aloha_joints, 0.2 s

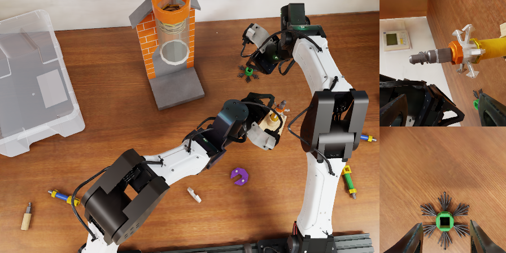R joints -3 135 116 -50 -23 -48, 547 -208 76, 35 38 -86, 76 -65 1, 39. L joints -51 116 69 29 4 92, 363 -198 144, 55 -77 -33, -19 26 -95, 60. Camera 23 29 893, 37 -3 -93, -8 -100 0
[-0.883, 2.023, 1.197, 0.511, 0.064, 1.608, 0.60, -0.053, 2.361, 2.028, -0.868, -0.404, -0.838, 0.40]

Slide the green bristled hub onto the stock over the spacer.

[-0.883, 2.023, 1.197, 0.511, 0.064, 1.608, 0.61, -0.053, 2.377, 2.010, -0.847, -0.399, -0.837, 0.40]
